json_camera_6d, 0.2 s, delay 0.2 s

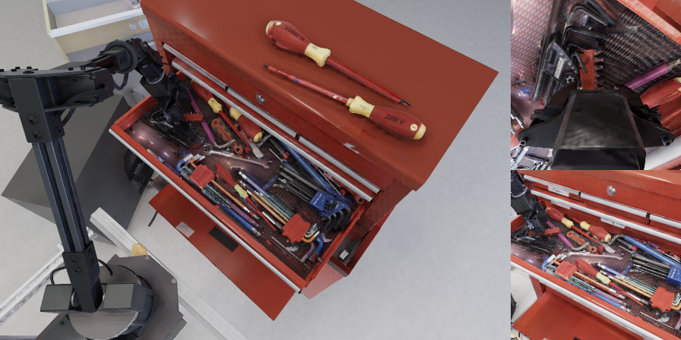R -160 -134 702, 31 46 83, 16 -89 44, 38. Camera 698, 0 -45 -89
{"arm": {"position": [-0.160, -0.134, 0.702], "rotation": [-0.939, 0.001, 0.344, 0.159, -0.886, 0.435], "gripper": 0.038}}

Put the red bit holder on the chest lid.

{"arm": {"position": [-0.154, -0.125, 0.714], "rotation": [-0.939, 0.004, 0.345, 0.161, -0.879, 0.449], "gripper": 0.000}}
